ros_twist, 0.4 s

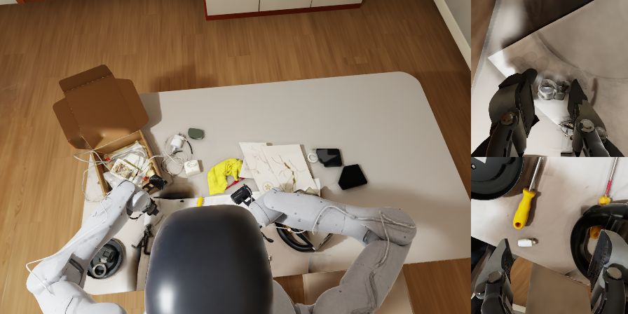R 311 -133 145, 7 5 -100, 58 -82 0, 80. L 409 291 15, 5 -4 -100, -59 -81 0, 29. Camera 74 -46 1225, 41 -1 -91, -6 -100 -2

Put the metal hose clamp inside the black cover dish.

right_twist: {linear: {x: 0.000, y: 0.000, z: 0.000}, angular: {x: 0.00, y: 0.00, z: 0.00}}
right_gripper: {position: 0.080}
left_twist: {linear: {x: -0.060, y: 0.076, z: 0.126}, angular: {x: 0.08, y: 0.04, z: -0.38}}
left_gripper: {position: 0.000}
